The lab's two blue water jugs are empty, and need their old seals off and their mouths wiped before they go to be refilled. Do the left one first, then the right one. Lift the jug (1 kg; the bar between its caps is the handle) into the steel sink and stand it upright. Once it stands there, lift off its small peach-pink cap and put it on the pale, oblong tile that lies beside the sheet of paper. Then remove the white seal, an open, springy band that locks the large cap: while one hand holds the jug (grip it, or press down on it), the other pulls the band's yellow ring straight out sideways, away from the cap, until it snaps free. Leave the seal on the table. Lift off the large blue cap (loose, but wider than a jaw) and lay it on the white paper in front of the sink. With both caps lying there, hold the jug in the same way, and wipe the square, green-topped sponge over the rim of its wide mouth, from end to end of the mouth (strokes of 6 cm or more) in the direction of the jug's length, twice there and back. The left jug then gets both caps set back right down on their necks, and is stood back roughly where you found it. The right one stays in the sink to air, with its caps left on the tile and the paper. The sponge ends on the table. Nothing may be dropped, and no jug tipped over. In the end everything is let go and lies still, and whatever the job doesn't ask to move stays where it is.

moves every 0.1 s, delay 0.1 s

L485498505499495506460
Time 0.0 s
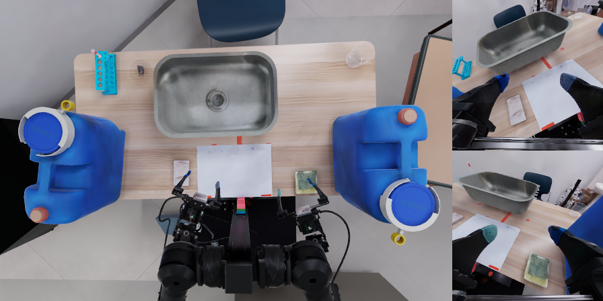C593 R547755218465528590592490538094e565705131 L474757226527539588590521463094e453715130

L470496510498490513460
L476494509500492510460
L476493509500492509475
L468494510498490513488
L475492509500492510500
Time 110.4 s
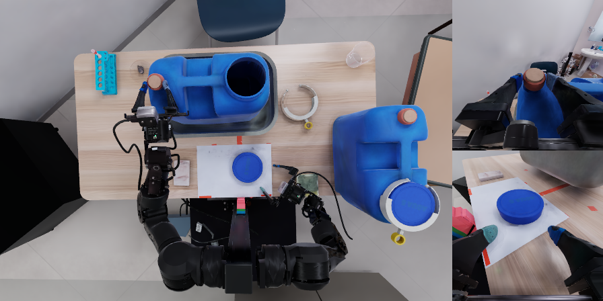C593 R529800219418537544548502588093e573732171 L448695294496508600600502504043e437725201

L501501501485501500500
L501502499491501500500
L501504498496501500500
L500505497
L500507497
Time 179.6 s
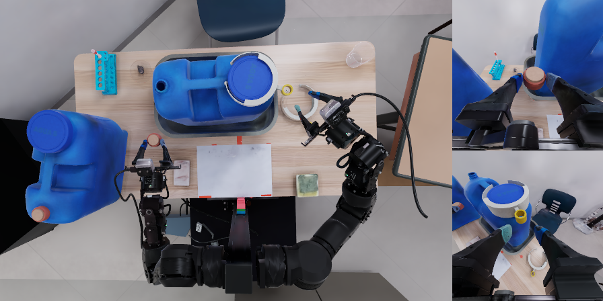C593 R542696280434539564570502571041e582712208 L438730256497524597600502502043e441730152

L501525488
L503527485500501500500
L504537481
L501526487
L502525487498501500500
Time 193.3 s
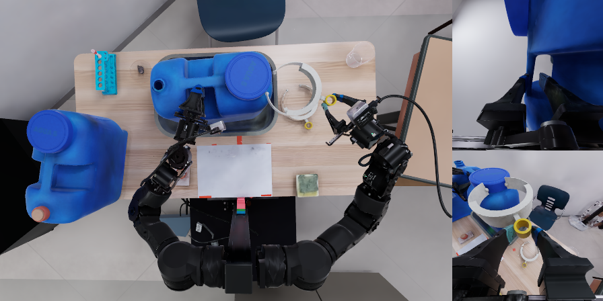C593 R559702280435539566572501570027e587711202 L477705293527504596500600496016e432721201

R498502499 L504509498497502501490
R497502499 L504509498497502501490
R497502499 L503508498497501501490
R498501499 L503508498497501501490
R498501499 L504508498497502501490
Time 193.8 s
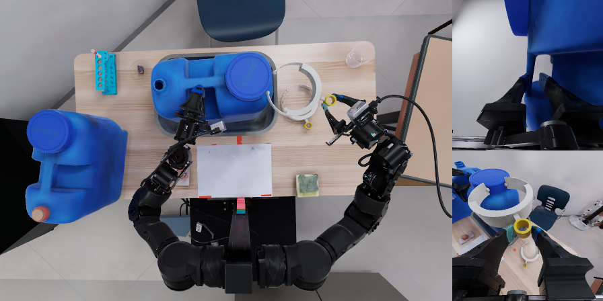C593 R559702280435539566572502570027e587711201 L477705293527504596500600496016e432721201

L504508498497502501490
L504508498497502501490
L504508498497502501490
L504508498497502501490
L504508498497502501490
L504508498497502501490
L504508498497502501490
L504508498497502501490
L504508498497502501490
L504508498497502501490
L504508498497502501490
L504508498497502501490
R512508498499505500490 L504508498497502501490
R524517496499510500490 L504508498497502501490
R534523495499514500490 L504508498497502501490
R525516497499510499490 L502507499
R522514496500509499490 L501507499
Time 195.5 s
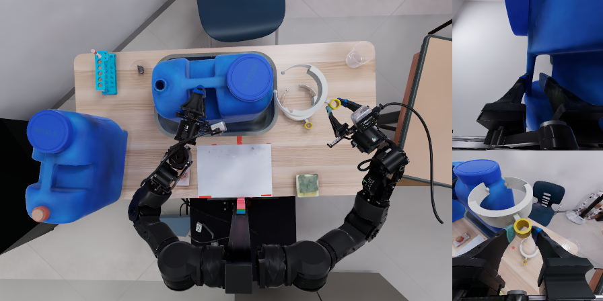C593 R564710279441540571578504562027e588714195 L477706293528504596499600496016e432721201

R526518496501511499490 L501507499
R532527494500514499490 L502507499
R521516496500509500490e504500481 L502507499
R518517495500509500490e505498481 L501507499
R523522494500511498490 L501507499
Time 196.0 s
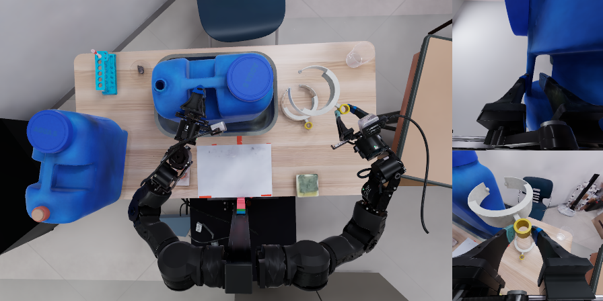C593 R574719277453538580587504549027e588718186 L477706293528504596499600496016e432721201

R527532491499513498490 L502507499
R517518494500508499490 L501507499
R517517493500508499490e500500485 L501507499
R520520492501511499490e499501482 L501507499
R524531488499513498490 L502507499
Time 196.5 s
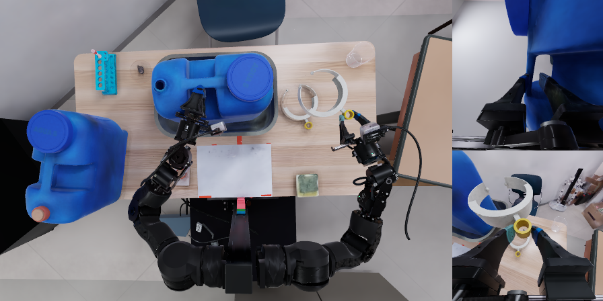C593 R582732273468539586594504533027e587720178 L477706293528504596499600496016e432721201

R515518492500508499490 L502507499
R515518491500508499490 L502507499
R519521489501511499490 L501507499
R521530485499513499490 L501507499
R515519490499508499490e497501490 L502507499
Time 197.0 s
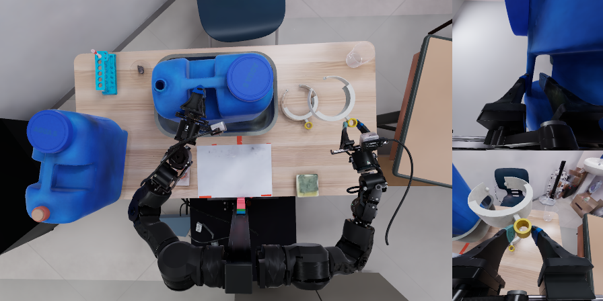C593 R587743268480539590598504520027e583723171 L477706293528504596499600496016e432721201

R516517490500508499490e497500490 L502507499
R519523486500510498490 L502507499
R520533481499513499490 L502507499
R515521487499509500490 L501507499
R514518488499508499490 L501507499
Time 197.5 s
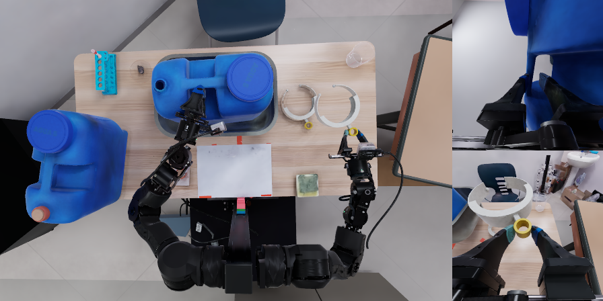C593 R592755262494539592600505505027e579726165 L477706293528504596499600496016e432721201

R518521485500511498490 L502507499
R519531479499513499490 L502507499
R513522485498508499490 L501507499
R512520485499508499490 L502507499
R515523482500511498490 L502507499
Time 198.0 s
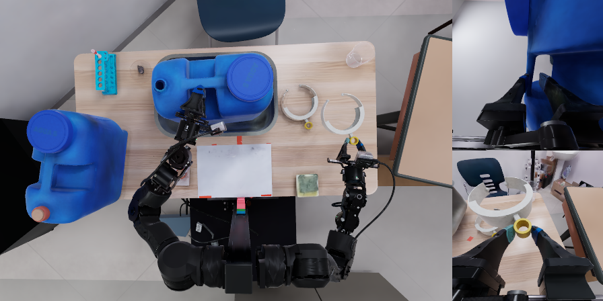C593 R598764256509538592599504489027e573729161 L477706293528504596499600496016e432721201

R516532476498513499490 L502507499
R511521484498508499490 L502507499
R510520485499508499490 L501507499
R513524482500511498490 L502507499
R513533477498514499490 L501507499
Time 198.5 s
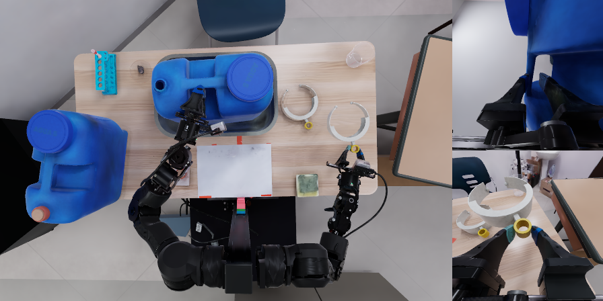C593 R603777246525538589596504471027e568731159 L477706293528504596499600496016e432721201

R508520487499509499490 L501507499
R508518490500508499490 L501507499
R510523488500509499490 L502507499
R510529485499510499490 L502507499
R506519490498506499490 L501507499
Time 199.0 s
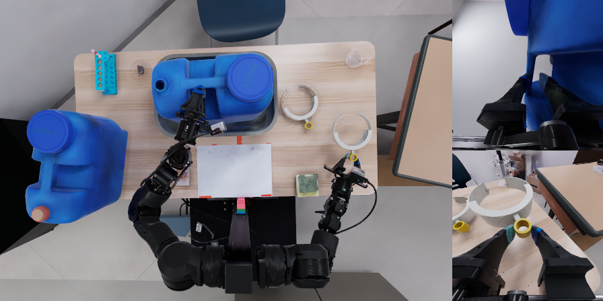C593 R605789239540539583589504455027e563734161 L477706293528504596499600496016e432721201

R504515497 L501507499
R504515501 L502507499
R504517500 L502507499
R504514500 L502507499
R504510501 L502507499
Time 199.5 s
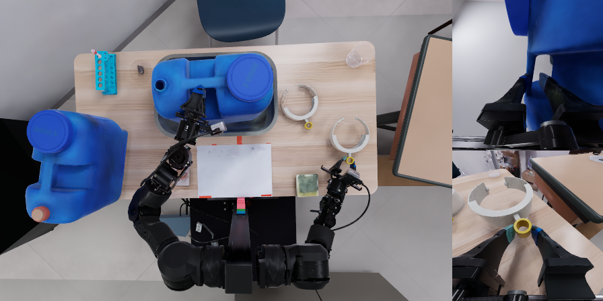C593 R605797237542540582588504453027e562736166 L477706293528504596499600496016e432721201

R505507501 L502507499
R505505502 L502507499
R505505502 L502507499
R504506502 L502507499
R504506501 L502507499
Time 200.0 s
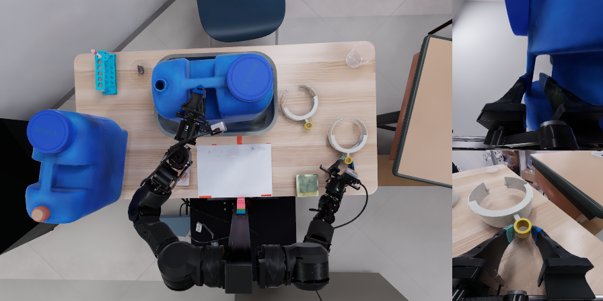C593 R605801237542540582588504453027e562737171 L477706293528504596499600496016e432721201

R504503501 L502507499
R504501501 L502507499
R504501501 L502507499
R504501500 L502507499
R504500500 L502507499
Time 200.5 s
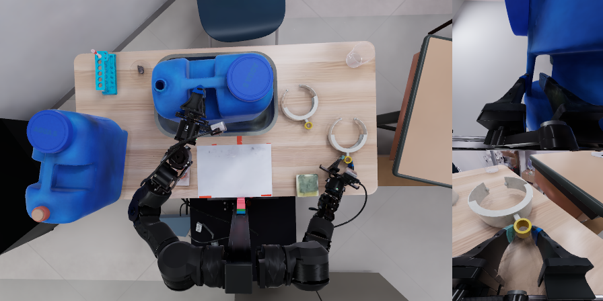C593 R606802238543538582588504452027e562737173 L477706293528504596499600496016e432721201

R503500500 L502507499
R503501499 L502507499
L502507499
L501507499
L502507499
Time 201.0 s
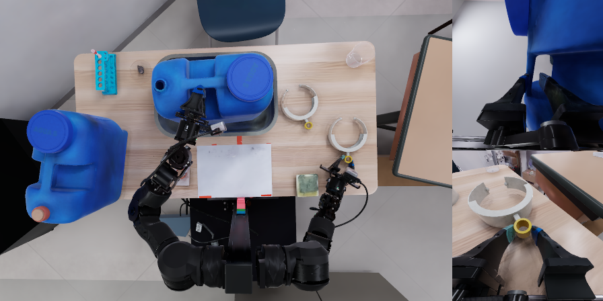C593 R606802238542539582588504454027e563737174 L477706293528504596499600496016e432721201

L502507499
L502507499
L502507499
L502507499
R500501499500501500540 L502507499497501501526
R500501499500501500540 L502507499497501501526
R500499501501501500540 L502505499499501501521
R500497503501500500520 L501497500
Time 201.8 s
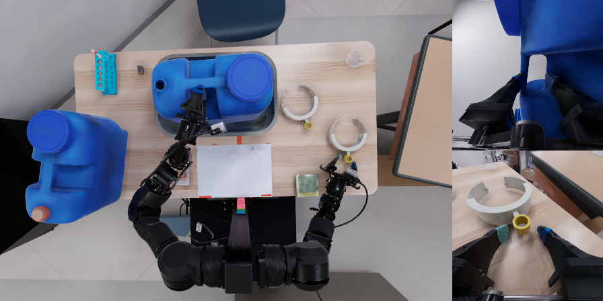C593 R606803237542540581588503453060e563737174 L477709293528508596498600492040e432721201

R500497503501500500506 L501495500
R500497502 L501495500
L501495500
L501496500
R497486495 L498489490
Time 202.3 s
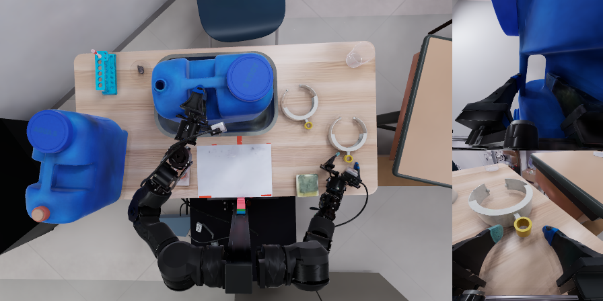C593 R606802238542539582588503453073e563737172 L477709293528508596498600492043e432721200

R495472491 L494482480
R494473490 L493482482
R491472497502496500500 L492482478501500498500
R488469502501494501500 L491486470499500496500
R489470502501494500500 L492485469500500496500
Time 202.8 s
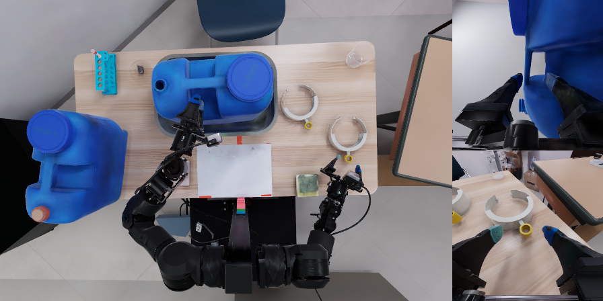C593 R603791236539540583590503456073e561734160 L475706284529511595499599489043e428720195

R487473511501490500500 L498485481497501494500
R483475518500486501500 L503484490494503491500
R484477519501486501500 L502482495495502491500e495490506
R483478519501487501500 L503480497496502491500e494487508
R481480520500487501500 L503482498495502491500
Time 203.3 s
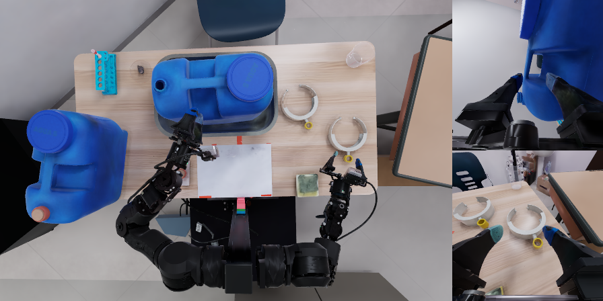C593 R597778242524539589596504472073e565731155 L476703276535519592511596476043e424718192

R479477522501486500500 L504482498495502491500
R479477523501486500500 L503483499495501491500
R478476523501486501500 L504483500495501490500e495486509
R478474525501486501500 L504484500494502490500e493483509
R485483516501491500500 L499488501497500496500
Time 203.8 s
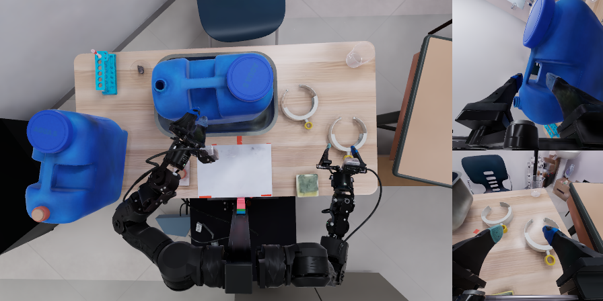C593 R587767253501540592600506497073e571729157 L479698274544526586525588460043e423713196

R485482516501491500500 L500490502497500495500
R480481518500488501500 L503492502495501493500
R476472524502486500500 L504489503494501492500e498488508
R484481516501491500500 L504489502496501493500e496487505
R482482514501491500500 L501491503496500494500
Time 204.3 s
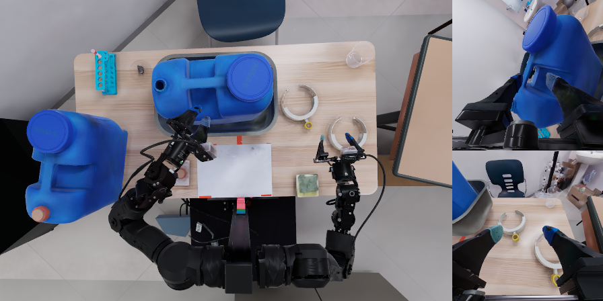C593 R579758261485538591599506513073e576728163 L481696274549530582532581451043e423710199

R479479516500489500500 L502492504494501493500
R475472520502486500500 L503491505494501492500
R484479514502490500500 L503492504497501494500
R483481513501491500500 L503493504496501494500e499491505
R479479514500489500500 L505493504493501493500e499489506
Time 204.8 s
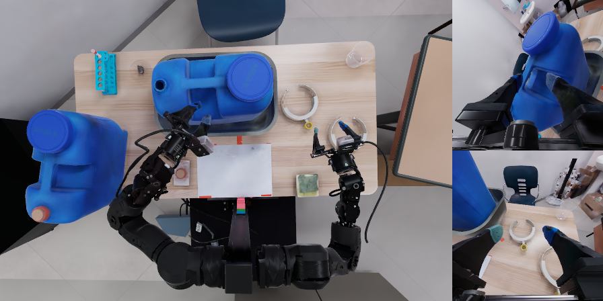C593 R571749267470539587595507529073e580727170 L483695276556534576539570440043e423707202

R475471517502487500500 L503493505493501492500
R483479512501491499500 L501493505496500494500
R483479510501491499500 L502494505495500494500
R479476511501489500500 L506494504493502493500
R476470514502487500500 L505494506493502492500
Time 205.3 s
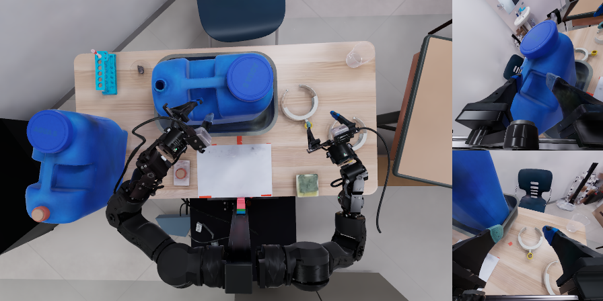C593 R562739273456538582589507544073e582725178 L484695277560537571544558432043e423705204

R484480509501491499500e510489517 L503495505496501495500e500492505
R485481508501492499500e510487516 L503495504495501495500e500491504
R480478508500490499500 L503495505493501493500
R477470511501488499500 L502495507492501492500
R485479508501492499500 L504496504495501495500
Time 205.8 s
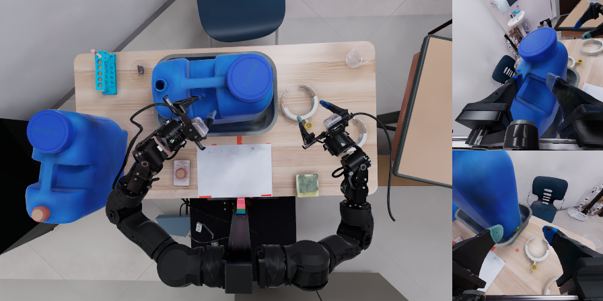C593 R551726278440537572578506562073e585720189 L486694280568538563548542423043e425702207

R486480506501492499500 L504496504495501495500
R481478505500489500500 L505496505493502493500
R477469508502488500500e500485527 L506497506492502493500
R484478507501492500500e501487519 L504497505495501495500e502494505
R485480505501492499500 L504498504494501495500e502494505
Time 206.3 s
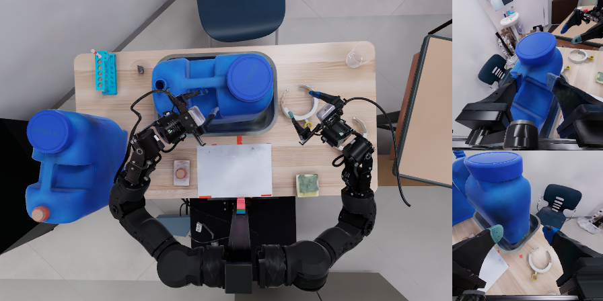C593 R542714281430535562567505574073e584716200 L488695281574538556548527417043e427702210

R483477505500491499500 L504499505493501494500
R480472505502489500500 L503499506493501494500
R485480504502492500500 L505498504495502495500
R489485504500494499500 L504498504495501495500
R489487502500494499500 L504498503495501496500
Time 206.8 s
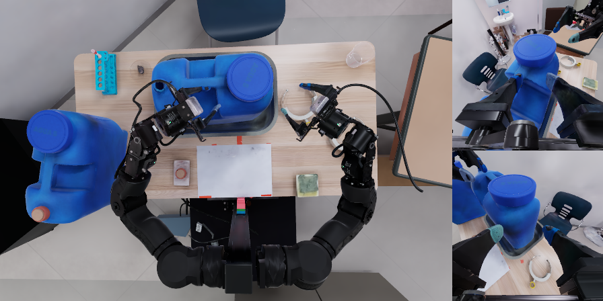C593 R535705283423536552557504582073e582711209 L489696283579537549548512413043e428701212

R490486502501495500500 L504499503496501497500
R493491502500496500500 L503498503497501497500
R493493501500496500500 L503498502498501497500
R494493501500497500500 L503497502498501498500
R495494501500497500500 L503497501498500498500e508506504
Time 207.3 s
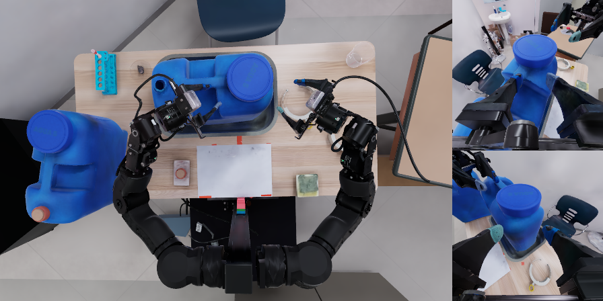C593 R532700284419536547551503586073e580709213 L489697284581537546547505412043e430701214

R495494501500497500500 L503497501499500498500e509507504
R495494501500497499500 L504496501499501497500
R495495501 L502499502
R497497500 L502497501
Re496503502 L502496500
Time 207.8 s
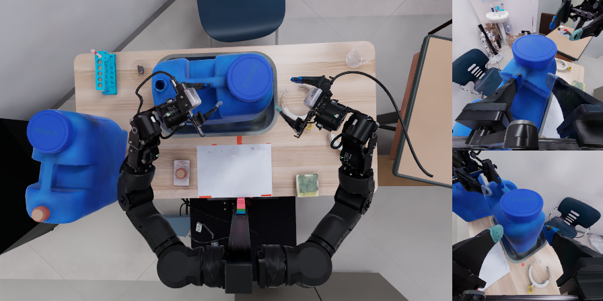C593 R530698284418536544548503587073e578707216 L490698285582536544547502412043e432703215

Re496503502 L502495500
L502495500
R500503500 L502496500
R500502500 L501496500
L501498500
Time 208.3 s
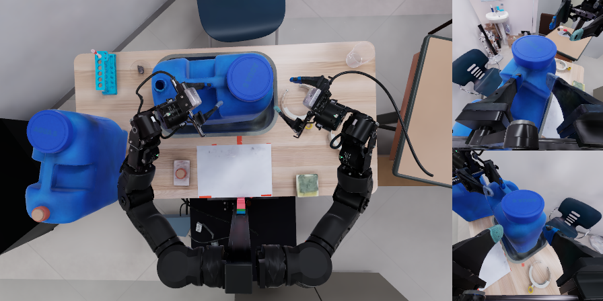C593 R529697284417536544548503588073e578707216 L490697285582536544546502411043e432703215

hold
hold
hold
hold
hold
R494503503 L506502503500500499532
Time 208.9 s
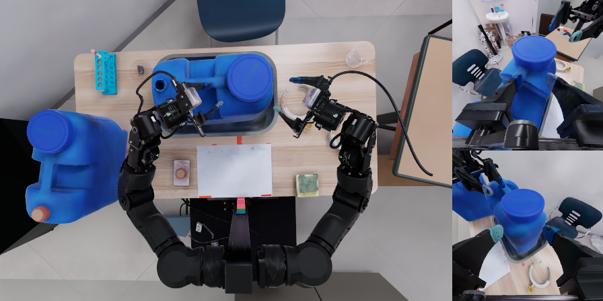C593 R529698284418536543548503588073e577707216 L490697285582536544546502411043e433703216

R488507506 L512505506500500500532
R484508507 L516508508499500500520
R485508507 L515509508
R484506504 L514506505
R484502501 L514503502
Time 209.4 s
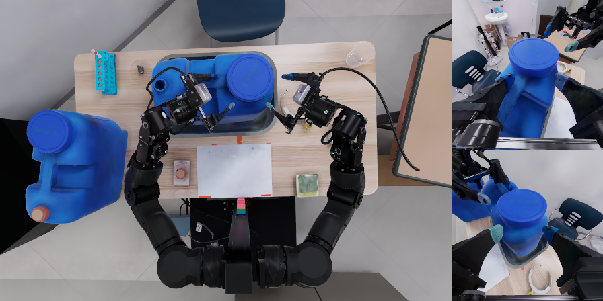C593 R524700287418536544548502588073e574709218 L497699288583535544546501411074e437704218

R486500500 L513501501e510505504
R486499499 L512501500e510505503
R490499499 L509499499
R492499498 L508500497
R493496497 L508496497
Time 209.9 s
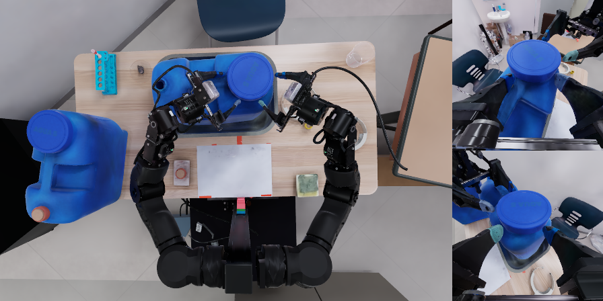C593 R520701288419537545550503587073e572709220 L500699289581536546549502413074e440704220

R493492497 L508492497
R493485497 L508487496
R493479497501498501500 L508480496
R493471498502498503500 L508472497501502497500
R493469498502498503500 L508470497502502497500
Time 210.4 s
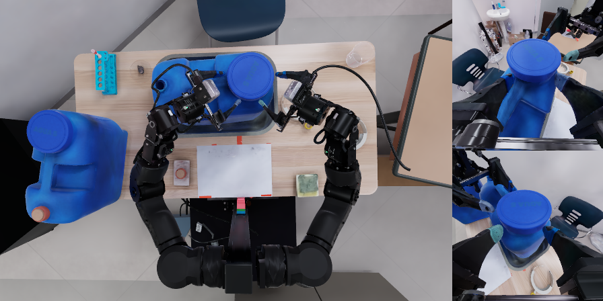C593 R520697288420539545550503586074e571707221 L500695289580538546549501413074e441702221

R493471497502497502500 L508472497502503498500
R493474497502497502500 L507476497501503498500e512494507
R493482493501498502500 L507484492500503498500e510502504
R492488489 L507490488501503498500
R493493475501497501500 L507496475501503498500
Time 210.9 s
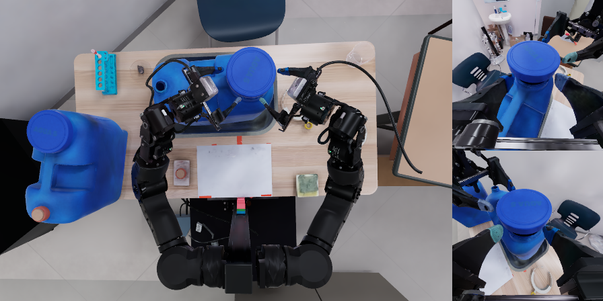C593 R520688287420538546551503586074e572703222 L500685288580537546549502413074e442700223

R492496463502497501500 L506500463501503498500
R492498471502497501500 L506501471501503499500
R491499471502497501500 L505502471501504500500e498517492
R491500464501497502500 L505503464500504499500e497519490
R492499468501497501500e504512489 L506502468500504498500
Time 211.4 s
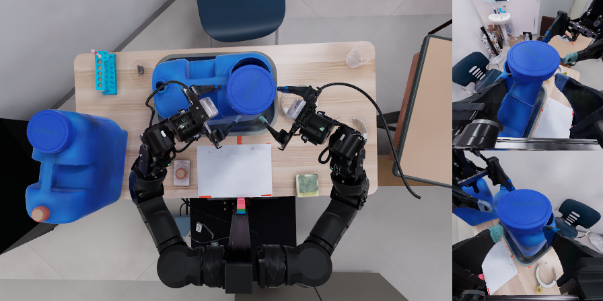C593 R520689273420537547551503586074e577708217 L500686275580537547550502413074e438706218

R490501468501496501500e502513489 L504504467501504499500
R487502465501496502500 L502505464501504499500
R488503464501497502500 L502506464500504499500
R490500476501497501500 L505504475500504499500
R490500479501497501500 L505503479500504499500
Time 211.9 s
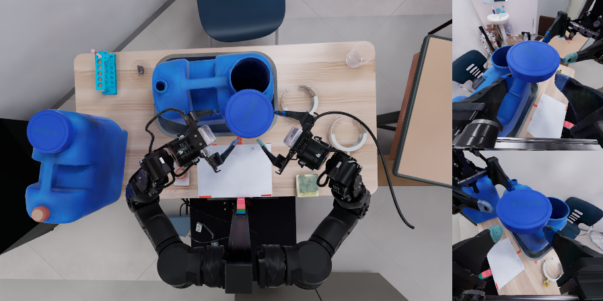C593 R519691261420538547552502586074e580712210 L499688263580536547550502413075e434711212

R490500478501497502500 L505503478500505499500
R490500478501496502500 L505503478500505499500e499509493
R490500481501496502500 L505502481499504499500e501508495
R491499483501496502500 L506502483499504498500
R492499485500496502500 L506501484500505498500
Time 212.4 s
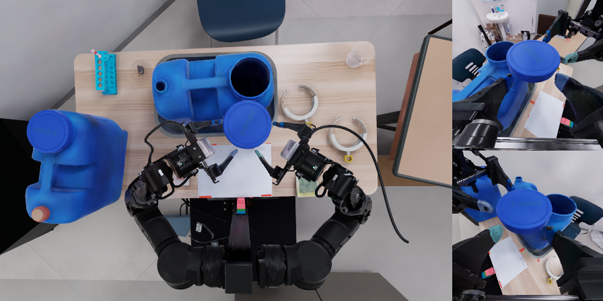C593 R518692255421538548552502585074e582714207 L498689257580537547550503413075e432713209

R491498485500496502500e497505498 L506501485500505498500
R491498485501496502500e497506498 L506501485500505498500
R491499485501496502500 L506501485500504499500
R491499487501496502500 L506501486499504499500
R492498490501496502500 L506500489500505499500
